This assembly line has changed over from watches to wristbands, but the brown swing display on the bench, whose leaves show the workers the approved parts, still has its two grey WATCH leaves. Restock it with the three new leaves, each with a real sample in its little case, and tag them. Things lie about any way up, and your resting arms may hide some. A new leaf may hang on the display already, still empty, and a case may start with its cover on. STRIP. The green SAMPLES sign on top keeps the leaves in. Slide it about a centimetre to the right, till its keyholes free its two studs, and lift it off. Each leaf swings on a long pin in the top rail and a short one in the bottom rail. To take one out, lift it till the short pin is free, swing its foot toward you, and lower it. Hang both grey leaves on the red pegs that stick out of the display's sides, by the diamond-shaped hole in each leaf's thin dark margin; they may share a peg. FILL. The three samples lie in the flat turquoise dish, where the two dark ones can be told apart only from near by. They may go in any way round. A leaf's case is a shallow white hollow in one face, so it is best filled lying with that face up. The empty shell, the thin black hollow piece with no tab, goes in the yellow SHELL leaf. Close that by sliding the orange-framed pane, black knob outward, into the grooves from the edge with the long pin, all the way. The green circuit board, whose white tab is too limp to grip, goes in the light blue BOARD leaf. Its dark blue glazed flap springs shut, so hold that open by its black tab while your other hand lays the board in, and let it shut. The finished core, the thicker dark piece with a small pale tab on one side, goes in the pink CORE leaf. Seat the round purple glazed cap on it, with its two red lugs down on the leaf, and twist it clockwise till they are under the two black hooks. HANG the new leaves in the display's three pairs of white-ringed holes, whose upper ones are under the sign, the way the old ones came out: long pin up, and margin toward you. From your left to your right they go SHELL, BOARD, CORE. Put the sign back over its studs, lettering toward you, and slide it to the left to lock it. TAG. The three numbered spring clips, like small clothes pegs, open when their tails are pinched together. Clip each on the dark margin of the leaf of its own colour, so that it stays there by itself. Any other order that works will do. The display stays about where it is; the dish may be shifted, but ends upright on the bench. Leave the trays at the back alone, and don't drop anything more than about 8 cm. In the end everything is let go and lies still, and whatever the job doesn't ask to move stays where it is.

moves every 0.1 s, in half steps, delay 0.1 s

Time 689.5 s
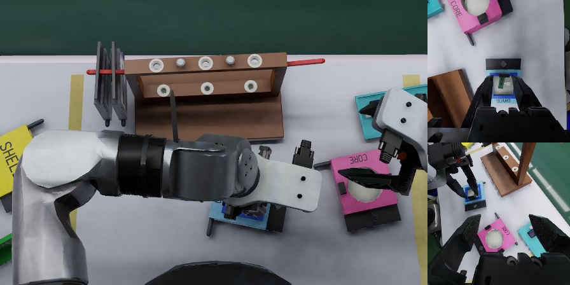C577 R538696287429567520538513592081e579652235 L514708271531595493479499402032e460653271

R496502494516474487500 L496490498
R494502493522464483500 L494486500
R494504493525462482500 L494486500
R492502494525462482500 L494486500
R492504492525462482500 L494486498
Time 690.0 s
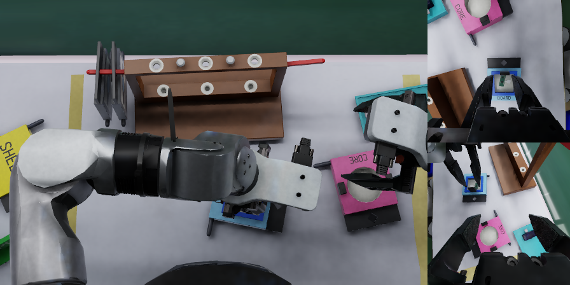C577 R537697287433573515518496598081e578652236 L513705271531595494478500402032e459651271

R490502492526462485500 L492484499
R490502492528460486500 L492486499
R490502492527460487500 L492486499
R490502492527460487500 L494486500
R490502492529462488500 L492488499
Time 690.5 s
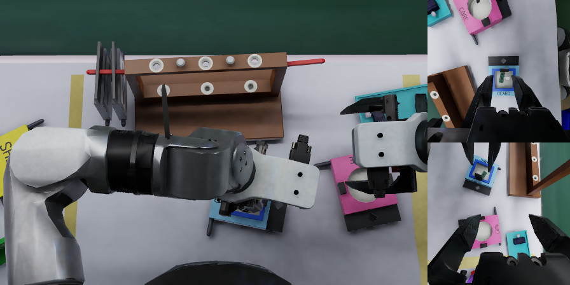C577 R536697285437577511488477597081e578652237 L512702272531595494478500402032e458649271

R492502492529462488500 L492492499
R490500492530462491500 L493494497
R489502491530460491500 L493494497e496482500
R490502492529462493500e499516497 L492492499e494482500
R492502492529462493500e499518497 L490496498
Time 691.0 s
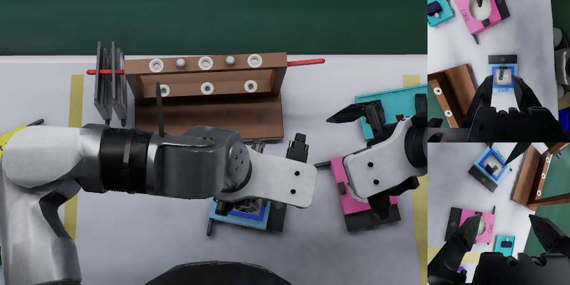C577 R534698283440580511460459582081e578653237 L511700272531595494478501402032e457648271

R492498492531464493500 L489500495
R494498493531462493500 L490498498
R490500492530462495500 L490498498
R490500492530462495500 L490498498
R490498492530462495500 L490498498
